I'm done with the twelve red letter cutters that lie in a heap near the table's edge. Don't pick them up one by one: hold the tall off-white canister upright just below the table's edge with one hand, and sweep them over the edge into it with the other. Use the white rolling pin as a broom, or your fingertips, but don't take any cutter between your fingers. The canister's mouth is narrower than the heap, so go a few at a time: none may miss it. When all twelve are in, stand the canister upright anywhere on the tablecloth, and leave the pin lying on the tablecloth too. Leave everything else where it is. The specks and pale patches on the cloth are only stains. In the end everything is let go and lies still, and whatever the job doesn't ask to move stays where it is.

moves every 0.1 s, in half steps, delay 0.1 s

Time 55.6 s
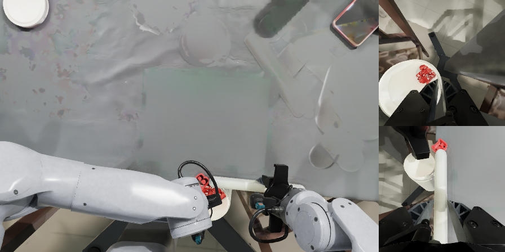C596 R531695197468595503509500600026e587581151 L493712179504595469405494470005e420627215

hold
hold
R507498510 L490500495
R513498519 L479500491
R515498543 L467502492
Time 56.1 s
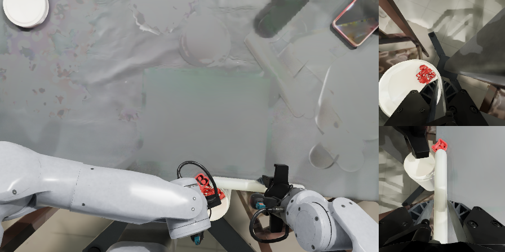C596 R531695198468595502509501600026e587581152 L492712178504595469405494470005e418627215

R510498559 L460500499
R492498553 L466500506
R477498538 L477500514
R457500517 L491500509
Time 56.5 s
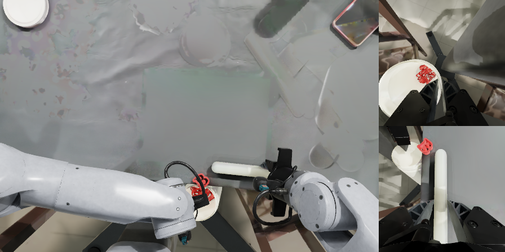C596 R532695206468595503509501600026e587582158 L486712179504595469405494470005e413626216

R446500506
R455500487
R474502478
R486504445
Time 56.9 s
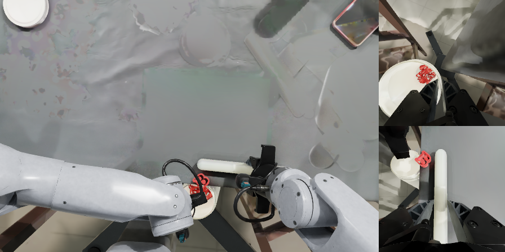C596 R523695207468595503509500600026e587584162 L485712179504595469405494470005e412625216

R490502414
R495500434
R500500476
hold
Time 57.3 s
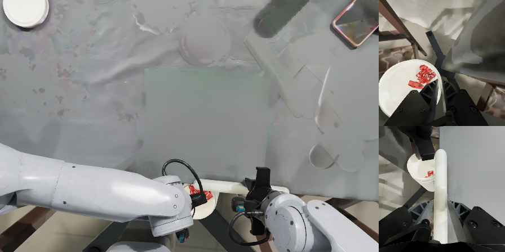C596 R522695196468595503509500600026e587582156 L485712179504595469405494470005e412625216

hold
hold
hold
hold
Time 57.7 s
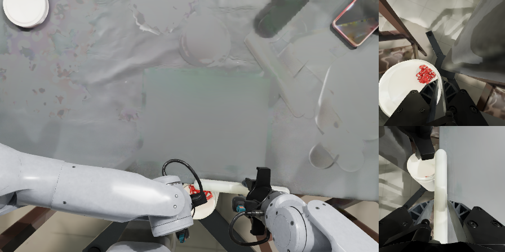C596 R522695196468595503509500600026e587582156 L485712179504595469405494470005e412626216

R505500514 L505500484498492504496
R510498527 L510498467497484508496
R527496548502500502490 L512484473496492506496
R544496559 L511470489498504502496
R572498549 L516436503500512498496
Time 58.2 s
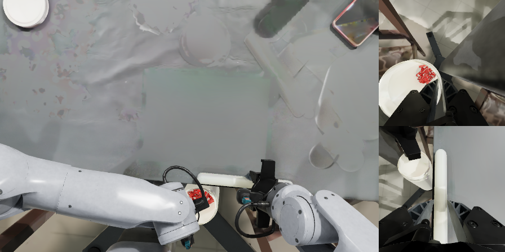C596 R525695201467594502509501600026e587583157 L486710175502595468407490464005e414626216

R585498534 L521408507500514498496
R598500521 L525382508502512498496
R600500519 L522368506502508498496e532420552
R591500516 L521360507502508496496e532404554
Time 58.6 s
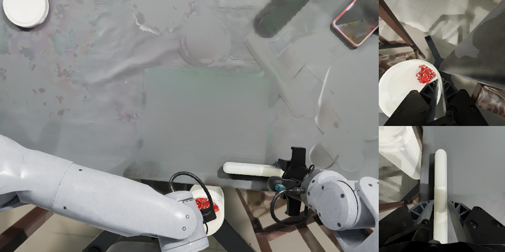C596 R541695207466594502508501600026e587582154 L489690175499594466405489471005e418619221

R583500516 L517362515504508498496
R561502510 L517364511504506498496
R542504505 L519368507504504496496e526404528
R520502503 L515396511e520402525
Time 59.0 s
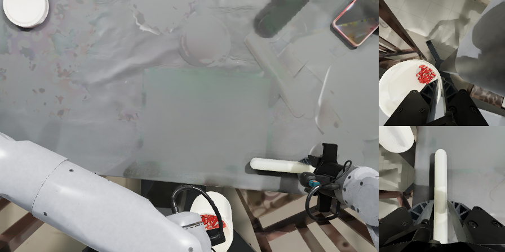C596 R555695209467594503509500600026e587581152 L492662176498594466404489475005e423602229

R510502501 L514424527506504498496
R502500500500500500520 L511458547
R500500500500500500520 L511480565
R504486500500500500521 L508498592504498500496e480438507
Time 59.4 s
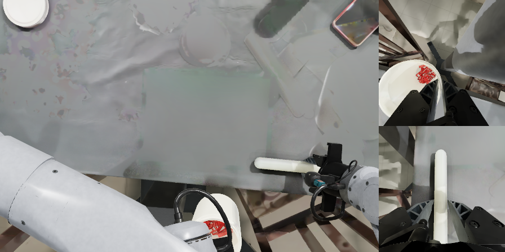C596 R557695209467594503509500600035e587581151 L494649182499595468403491477005e425588233

R510474499500500500507 L510506610e484430505
R522448502502500500515 L509512626508496501496
R532428502502500502513 L508512618506496502496
R544418505502502500522 L504510590e506462500
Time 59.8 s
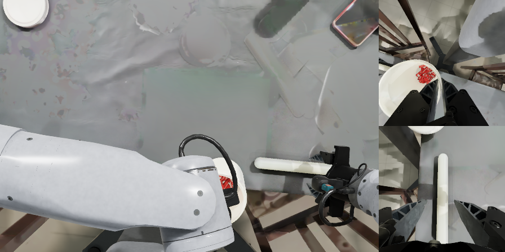C596 R560688208466594501508501600058e586580146 L496650203499595470403492477005e422579233

R550418503502502500516 L503512568e510456497
R538438503504502500514 L499524546
R528462504504502500507 L500538526
R512482501 L501536508
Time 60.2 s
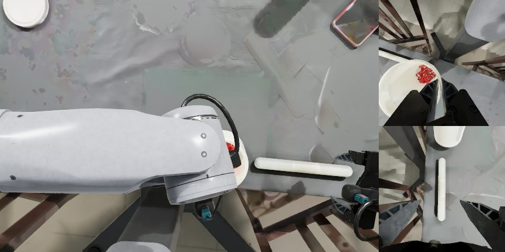C596 R568674207466594502508501600081e584579138 L497653215500596471403492476005e422574233

R506494504 L500528502e514484497
L500514500e512478497
L494504506
L498502504
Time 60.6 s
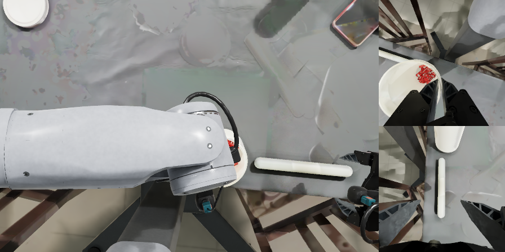C596 R569673208466594503508500600082e584579137 L497658215500596471403492476005e424573233

hold
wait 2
L498500500502500502529
L500500500502500500529
L500500500500502500520
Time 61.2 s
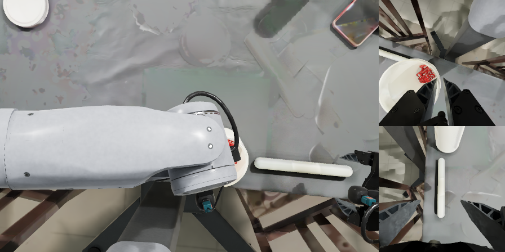C596 R569673208466594503508500600082e584579137 L497658216499596471403492476020e424573233

hold
hold
hold
hold
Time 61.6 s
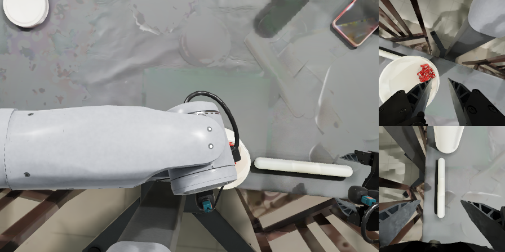C596 R569673208466594503508500600082e584579137 L497658216499596471403492477032e424573233

L498490502
L498478506
L499450516500500500508
L500428524502498498508e493440490
L488422531502498498523e481428487
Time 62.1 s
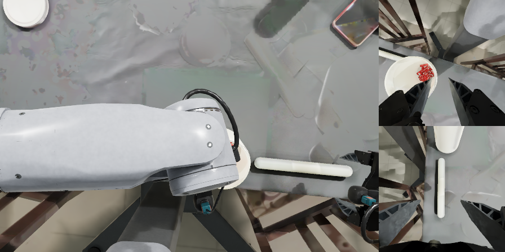C596 R569673208466594503508500600082e584579137 L496651217498595470403491477037e423570233

L468426534504500500520
L470448526502500500518
L483464515502500498509
L492482507500500498505e495468490
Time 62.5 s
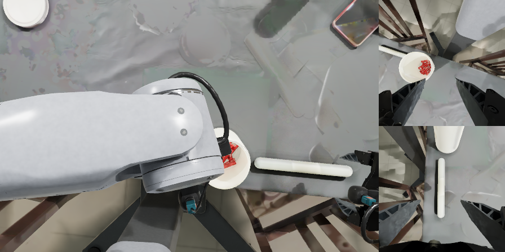C596 R569673208466594503508500600082e584579137 L492639222498596471403491476063e419559231

L498492502e501472492
L498500506
hold
hold
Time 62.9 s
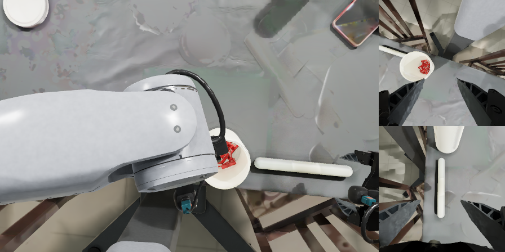C596 R569673208466594503508500600082e584579137 L491638222499596471403492476066e418556230

hold
hold
hold
hold
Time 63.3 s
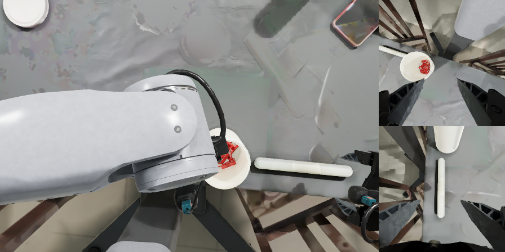C596 R569673208466594503508500600082e584579137 L491638222499596471403492477066e418556230

hold
hold
hold
hold
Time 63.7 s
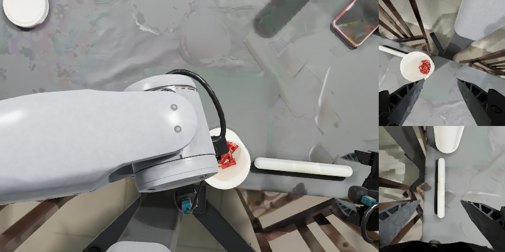C596 R569673208466594503508500600082e584579137 L491638222499596471403492477066e418556230

hold
hold
hold
hold
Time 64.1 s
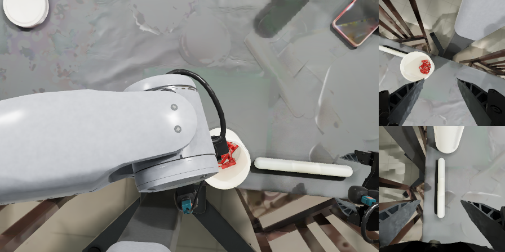C596 R569673208466594503508500600082e584579137 L491638222499596471403492477066e418556230

done
